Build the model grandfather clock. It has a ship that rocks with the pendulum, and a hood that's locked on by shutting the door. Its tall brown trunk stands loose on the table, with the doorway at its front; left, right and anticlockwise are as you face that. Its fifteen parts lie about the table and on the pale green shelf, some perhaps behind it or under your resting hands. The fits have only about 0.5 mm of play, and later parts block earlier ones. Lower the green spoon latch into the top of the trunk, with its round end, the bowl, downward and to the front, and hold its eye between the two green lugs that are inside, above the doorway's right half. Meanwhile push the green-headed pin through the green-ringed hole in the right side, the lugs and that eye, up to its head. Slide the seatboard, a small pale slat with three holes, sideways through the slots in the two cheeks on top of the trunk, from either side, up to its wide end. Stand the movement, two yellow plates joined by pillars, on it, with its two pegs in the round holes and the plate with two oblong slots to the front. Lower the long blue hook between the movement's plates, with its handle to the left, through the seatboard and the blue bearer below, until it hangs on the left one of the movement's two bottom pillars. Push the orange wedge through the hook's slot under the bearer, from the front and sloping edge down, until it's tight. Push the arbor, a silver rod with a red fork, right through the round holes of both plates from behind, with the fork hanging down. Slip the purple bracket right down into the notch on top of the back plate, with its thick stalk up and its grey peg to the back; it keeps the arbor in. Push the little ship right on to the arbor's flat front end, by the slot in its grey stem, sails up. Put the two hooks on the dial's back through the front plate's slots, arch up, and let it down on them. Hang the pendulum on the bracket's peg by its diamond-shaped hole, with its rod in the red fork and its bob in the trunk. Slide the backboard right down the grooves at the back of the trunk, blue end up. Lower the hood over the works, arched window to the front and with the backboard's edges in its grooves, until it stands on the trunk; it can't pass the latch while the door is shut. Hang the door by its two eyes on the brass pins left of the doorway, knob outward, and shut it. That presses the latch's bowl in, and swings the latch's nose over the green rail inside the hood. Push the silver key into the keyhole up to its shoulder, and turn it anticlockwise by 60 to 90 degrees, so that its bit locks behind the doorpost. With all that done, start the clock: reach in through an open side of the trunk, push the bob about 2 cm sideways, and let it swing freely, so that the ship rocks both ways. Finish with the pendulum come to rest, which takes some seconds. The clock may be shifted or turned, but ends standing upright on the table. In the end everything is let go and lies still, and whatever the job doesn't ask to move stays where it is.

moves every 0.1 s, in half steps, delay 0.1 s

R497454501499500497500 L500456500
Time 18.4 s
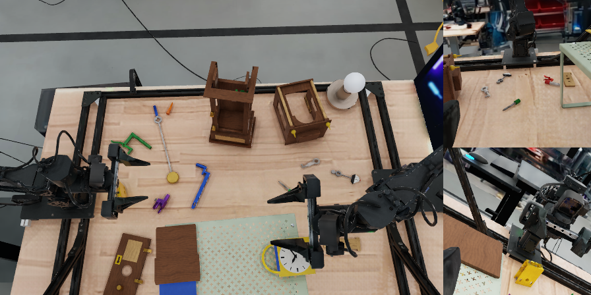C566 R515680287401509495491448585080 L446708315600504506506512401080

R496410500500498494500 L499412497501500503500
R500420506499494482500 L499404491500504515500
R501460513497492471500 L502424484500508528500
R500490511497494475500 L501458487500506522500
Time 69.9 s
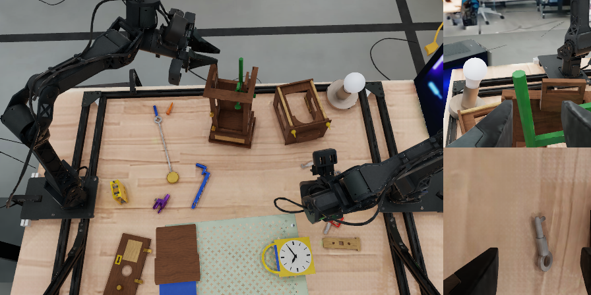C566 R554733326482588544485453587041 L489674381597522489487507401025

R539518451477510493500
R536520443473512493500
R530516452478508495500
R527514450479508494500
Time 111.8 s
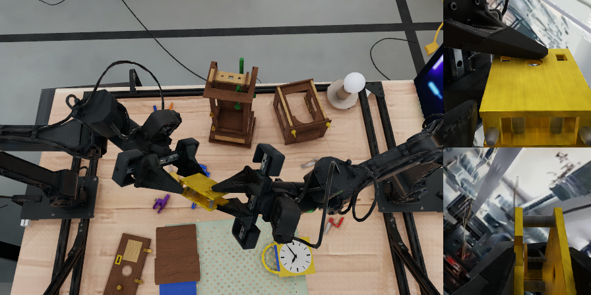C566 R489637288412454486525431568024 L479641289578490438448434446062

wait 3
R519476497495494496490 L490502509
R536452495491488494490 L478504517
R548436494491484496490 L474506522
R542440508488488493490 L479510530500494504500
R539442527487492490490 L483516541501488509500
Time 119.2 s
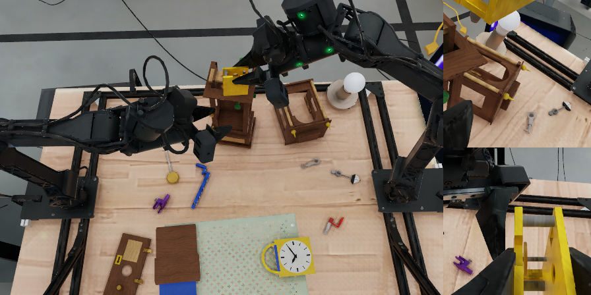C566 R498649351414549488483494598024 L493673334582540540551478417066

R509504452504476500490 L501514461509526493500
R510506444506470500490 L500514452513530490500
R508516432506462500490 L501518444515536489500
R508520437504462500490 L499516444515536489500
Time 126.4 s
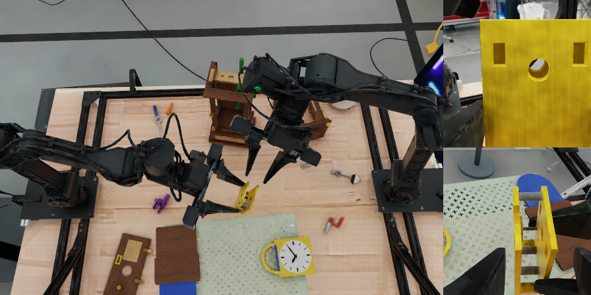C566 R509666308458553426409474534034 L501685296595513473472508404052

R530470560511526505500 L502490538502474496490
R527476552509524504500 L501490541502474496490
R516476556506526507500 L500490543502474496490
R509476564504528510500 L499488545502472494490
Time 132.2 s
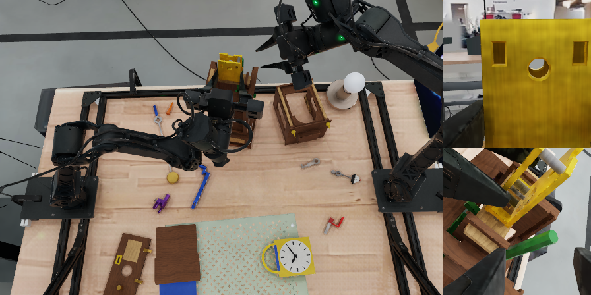C566 R513666378419558507471449581034 L499676374513489599599505487052

hold
hold
hold
L500502500500498500516
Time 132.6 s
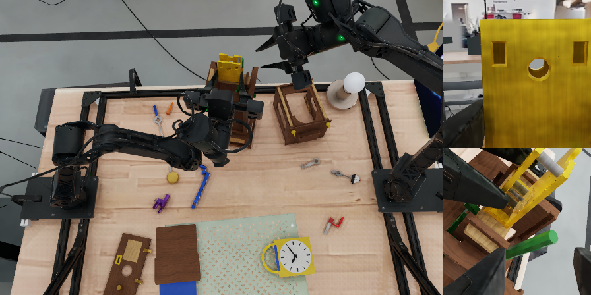C566 R513666378419558507471449581034 L499677374513490599599505488052

L500502500500498500516
L499502502500500500515
L500500500
hold
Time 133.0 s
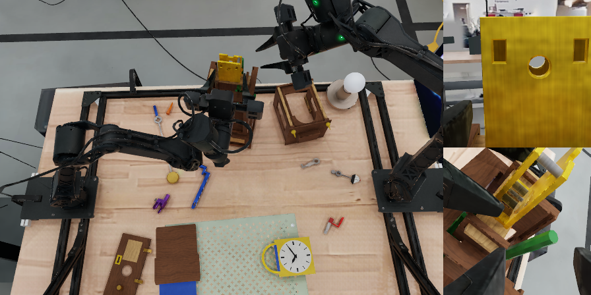C566 R513666378419558507471449581034 L499677374513490599599505488067

hold
hold
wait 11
L496502479
L494506457
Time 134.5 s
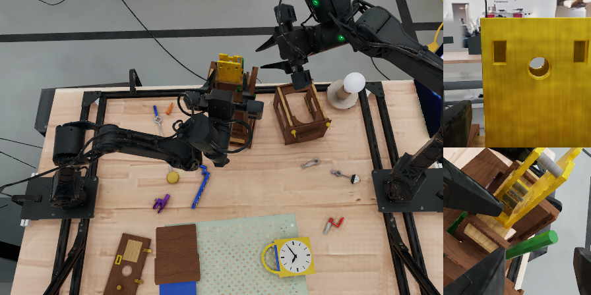C566 R513666378419558507471449581034 L499677374513489599599505488067

L490510440502502501500
L488514435501504503500
L488516439500506504500
L486528454502516512467
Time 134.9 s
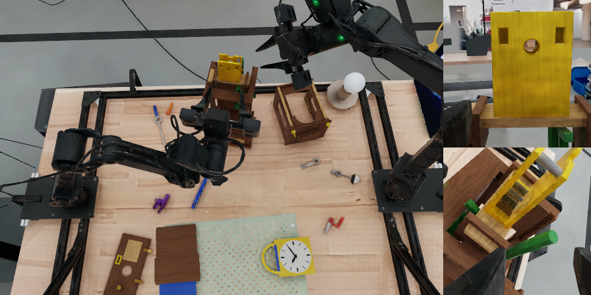C566 R513666378419558507471449581034 L497679360516489598599507485067

L488540467503526519467
L485556472498532521479
L480564475495534522500
L474568483492532520500
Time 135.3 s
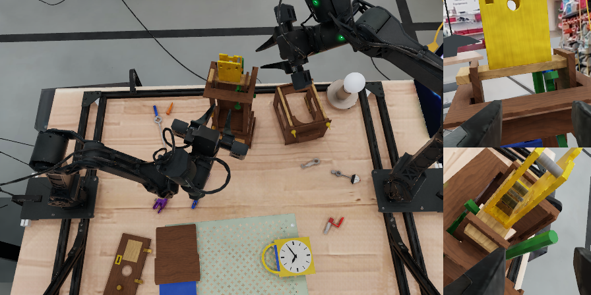C566 R513666378419558507471449581034 L492689354536493593592519466036

L475566488493532523500
L473562491491532522500
L473562493491532522500
L474556496492532520500
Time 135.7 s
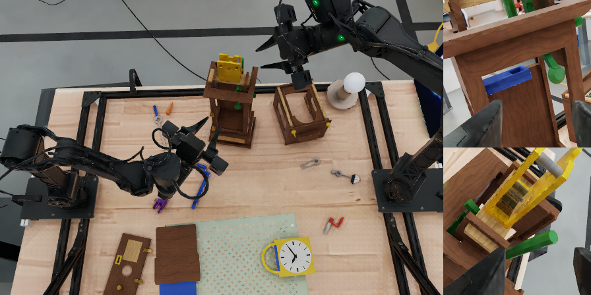C566 R513666378419558507471449581034 L487701352553504584580529448036

L476552495492534520500
L479548494492534520500
L481548494492534520500
L483548495494532521500
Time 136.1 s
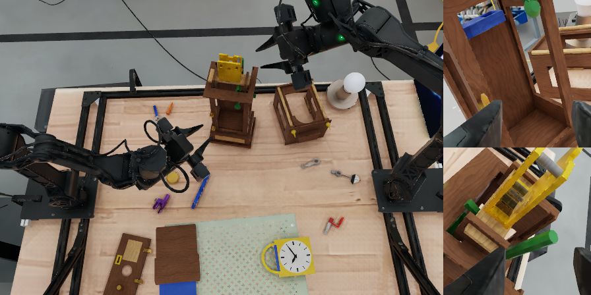C566 R513666378419558507471449581034 L481711350570518569562535429036

L483552495495532522500
L483554493495532524500
L484554491492532525500
L483554493490530524500
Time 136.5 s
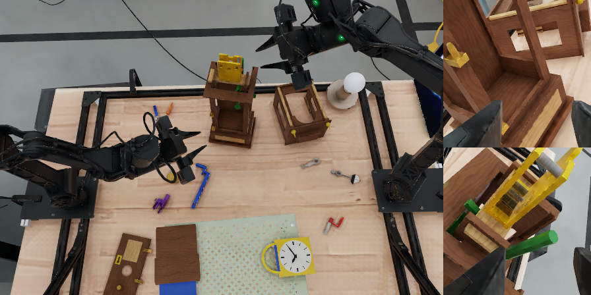C566 R513666378419558507471449581034 L476723349580535549536539415036

L483552495491530522500
L481552492489532521500
L481550494489532521500
L479548494487532521500
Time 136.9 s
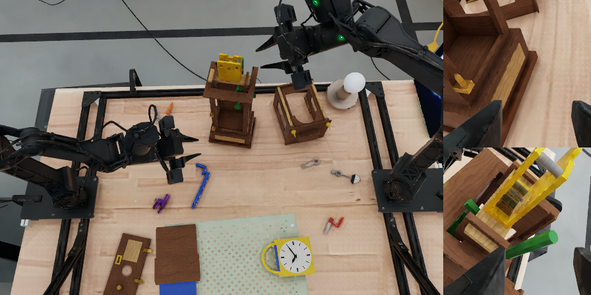C566 R513666378419558507471449581034 L471733347581550529511535407036

L477544493485532520500
L478542495484530519500
L478542495484530519500
L484540498487528516500
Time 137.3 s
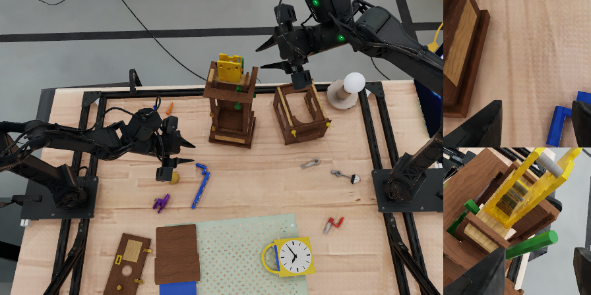C566 R513666378419558507471449581034 L466741346577563505487524404036

L488534502490526515500
L492528503493520512500
L497516503495512507500
L497512503496508505500
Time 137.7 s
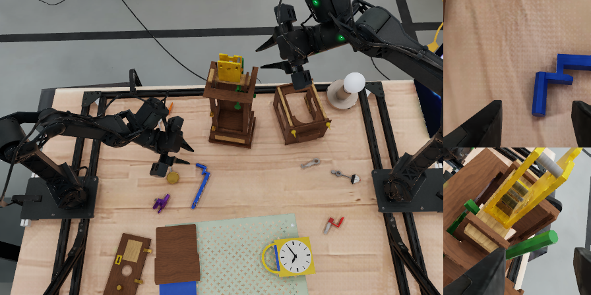C566 R513666378419558507471449581034 L463746346572569492473517405036

L497512503496510505500
L496512505496510505500
L497512503496510505500
L497510503497508503500
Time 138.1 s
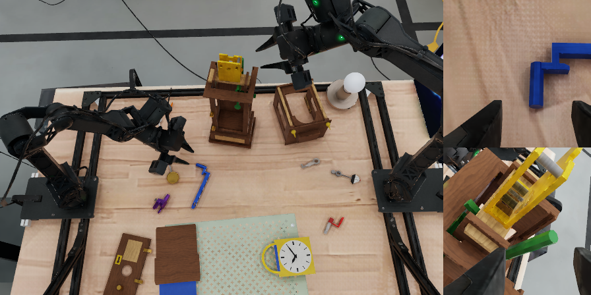C566 R513666378419558507471449581034 L462748347569571485466513407036

L497510503497506503500
L499510502497506503500
L499508502497506503500
hold
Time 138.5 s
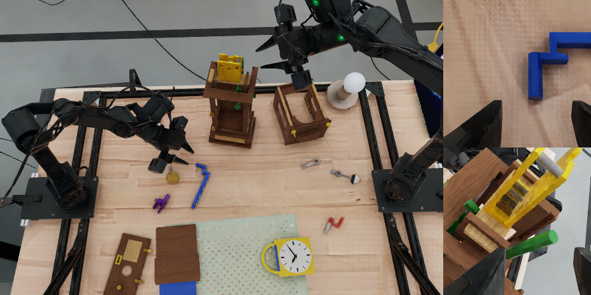C566 R513666378419558507471449581034 L462750348567572480462510408036

hold
hold
hold
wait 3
L511512494497500501489
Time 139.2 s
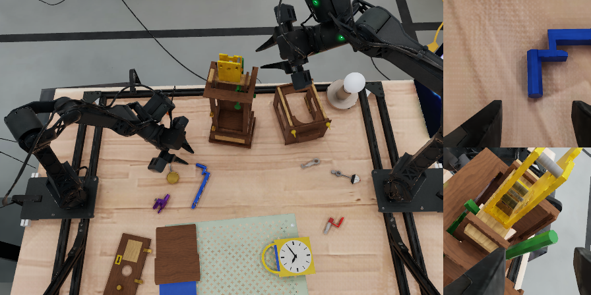C566 R513666378419558507471449581034 L461750348566572479461510409036

L522522489500500500489
L519518490500500500493
L513516494
L512516496
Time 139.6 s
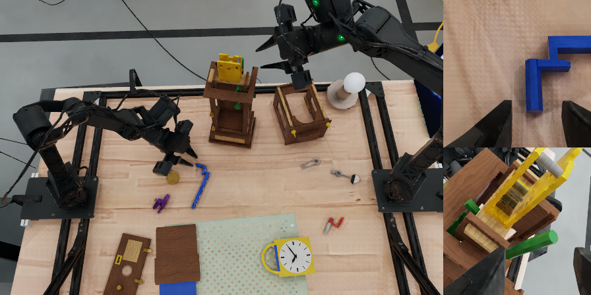C566 R513666378419558507471449581034 L465753346566572479461509409025

L516516493
L510508497
L507508499
L507506499
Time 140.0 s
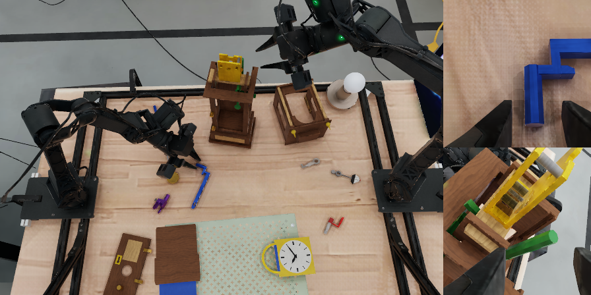C566 R513666378419558507471449581034 L467756345566572479460509409025

L509506499
L507506499
L507506499
L508506497
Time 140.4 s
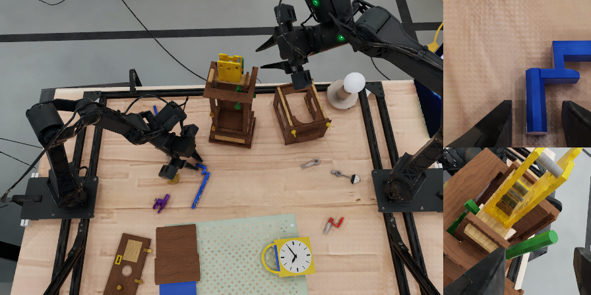C566 R513666378419558507471449581034 L468757345566572479461509409025

L507504499
L502502501500500500475
L499502502500500500475
L497502501500500500487
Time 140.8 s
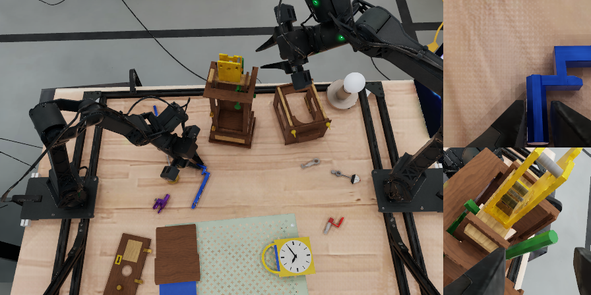C566 R513666378419558507471449581034 L469758344566572478460509409010

L500500500500500500492
L500502500499500502492
L500500500500500500492
hold
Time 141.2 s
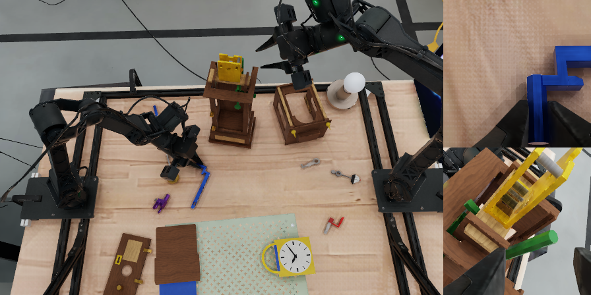C566 R513666378419558507471449581034 L469758344566572478460509409010

hold
hold
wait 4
R498492499488512504500 L500480500
R495484496478526506500 L500460500
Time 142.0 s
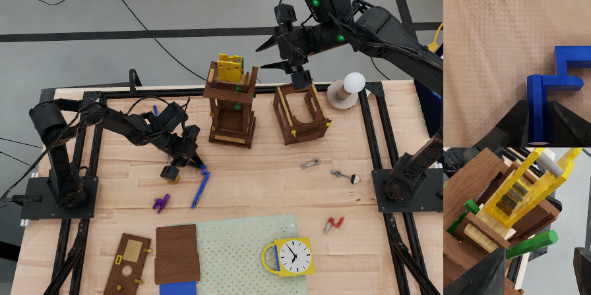C566 R513666378419558507472451583034 L469757344566572478461509409010

R495480496475528507500 L506438507506500496492
R497482497481526505500 L510428508511500494492
R497484497483520504500 L510432508514500493492
R496482494485520505500 L513430512517500490492
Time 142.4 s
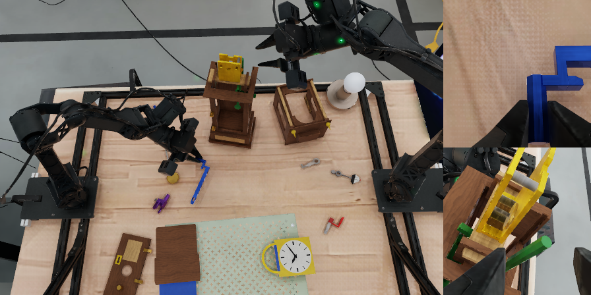C566 R512663377419557515491463592034 L470745346568571483461515409010

R497482497483522506500 L514428514522502487492
R497486497483520506500 L514430514523502486492
R497486497483520506500 L511430511522500487492
R497484497483522506500 L511426511523498486492
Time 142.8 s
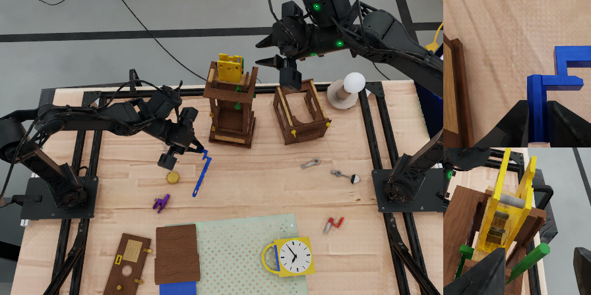C566 R511660377420556519505474596034 L473732349573567492462531413010

R497484497483522506500 L509428510522500487492
R497486497483520506500 L509428510524500488492
R495486496483520506500 L509426510525498491492
R496484498483520504500 L510426508523498490492
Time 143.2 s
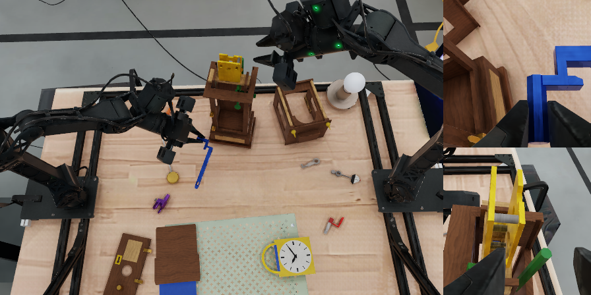C566 R511658376421556524519484597034 L475720351578563502465546418010

R497484497483522504500 L511426509525496493492
R497486497483522506500 L511424509526496493492
R497484497483520506500 L511426509526496495492
R497486497483520506500 L512426507524498495492
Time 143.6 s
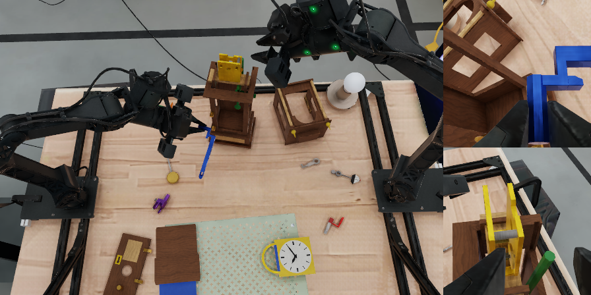C566 R510655376424557530535497594034 L477704354580557515469562428010

R497486497483522506500 L513424510525496493492
R497486497483522504500 L514424508525498493492
R499492497490512503500 L513422512525498491492
L511420509526498489492
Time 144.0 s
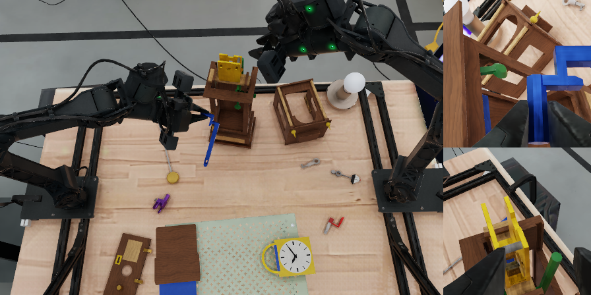C566 R510652375427559535548508588034 L480690356582551525473575439010

L511422509524498488492
L511422509524498488492
L511422511522498487492
L512424507522500487492
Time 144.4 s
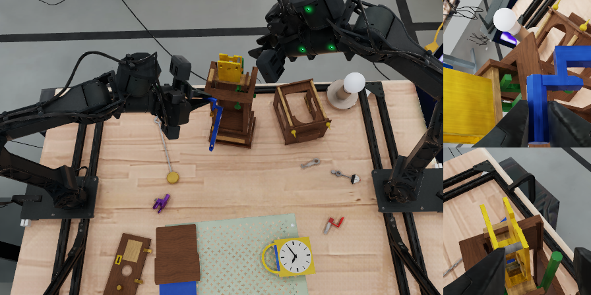C566 R509653375427559535547508588034 L483677359585541533478584451010

L511426509522500487492
L511422511525498486492
L508424512523498486492
L506424513522496487492
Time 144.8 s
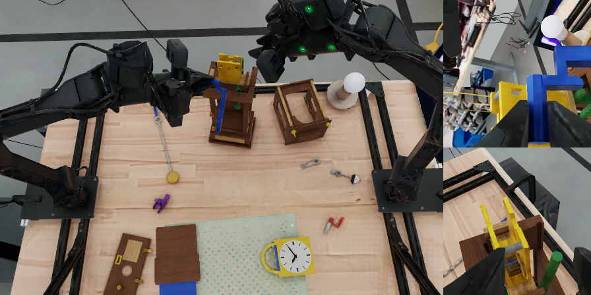C566 R509652375427559535547508588034 L486660362588526540488593467010

L505424515522496487492
L504424517522494487492
L502426522523494490492
L501426529525492491492
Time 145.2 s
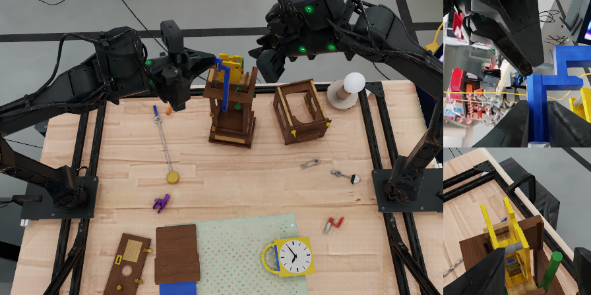C566 R509652375427559534547508588034 L487646366588513545495598481010

L501432530523490492492
L501446530520490493492
L499456530517492496492
L498466525514494497492
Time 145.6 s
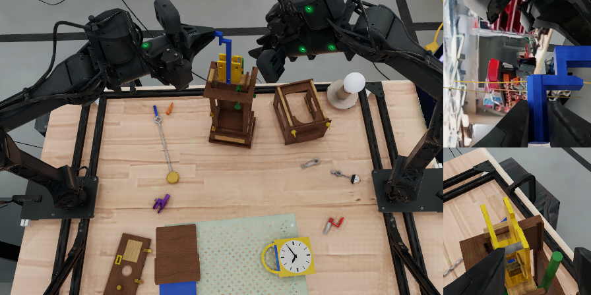C566 R509652375427559534547508588034 L488635373586502552500600495010

L501472520512494498492
L500478517507494499492
L499480513507496499492
L499486508
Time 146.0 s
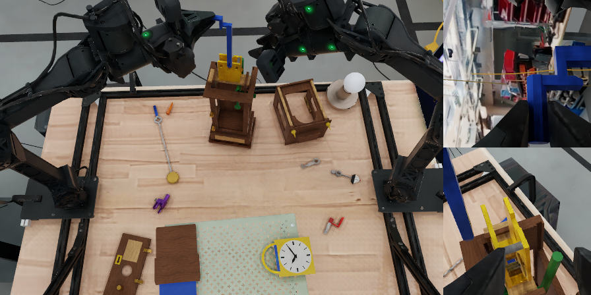C566 R509652375427559534547508588034 L488630377584499555501600501010

L499492508505498498492
L498496510505498498492
L498498510504496500492
L498498510504496500492
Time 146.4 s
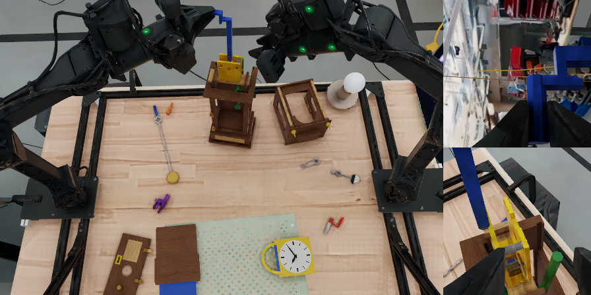C566 R509652375427559534547508588034 L487630379583497556501600504010

L499498508507496499492
L499500508507498499492
L500498506
L499496502
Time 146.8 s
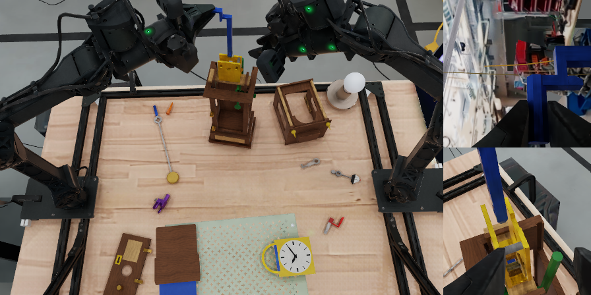C566 R509652375427559534547508588034 L487630381581495558501600508010

L499496497
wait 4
L499498497498496499492
L498496495498492499492
L498498495498492499492
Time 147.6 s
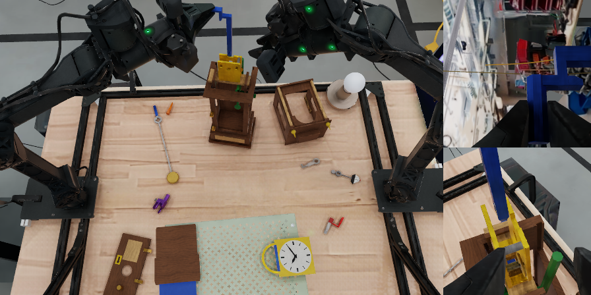C566 R509652375427559534547508588034 L487630380580495559501600508010

L498498495501490498492
L499504497501494498492
L500510500
L499518502
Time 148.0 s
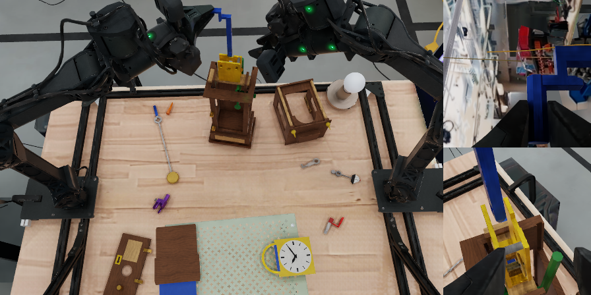C566 R509652375427559534547508588034 L487630379578494563502600508010

L501524498
L500534500
L502540501
L500542500
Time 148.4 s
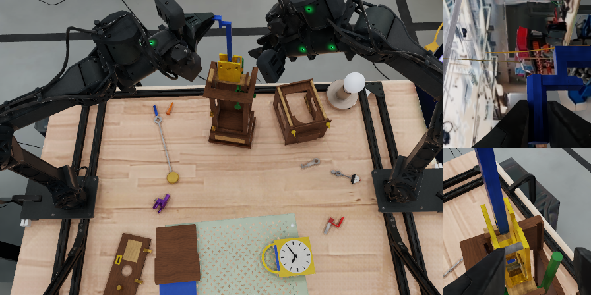C566 R509652375427558534547508588034 L487636379578494562502600508010

L500542500
L501542498
L501544498
L502544501
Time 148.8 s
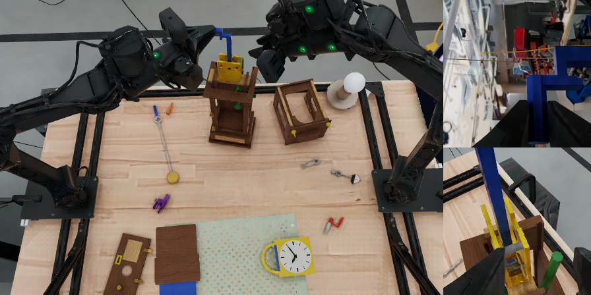C566 R509652375427558534547508588034 L487645379578494562502600508010

L502544501
L500542500
L500544500
L500542500
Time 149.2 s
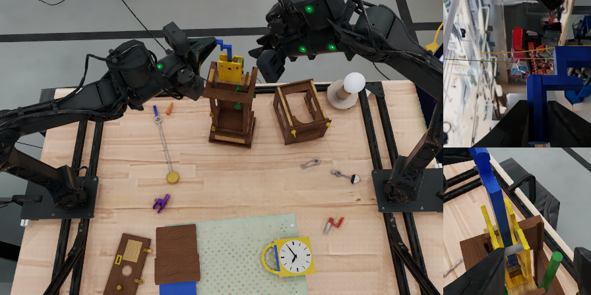C566 R509652375427558534547508588034 L487653379578494562502600508010

L501544498
L501542498
L500544500
L502546501
